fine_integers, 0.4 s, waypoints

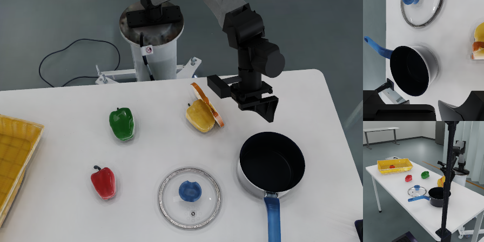R 541 229 144, 54 1 -84, -83 -14 -54, 58. Camera 973 -88 971, -48 10 -87, 18 98 1
54085,22873,14420,-20391,17665,-5862,5813

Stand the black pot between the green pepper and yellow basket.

54323,24133,11751,-20007,18925,-4826,5784
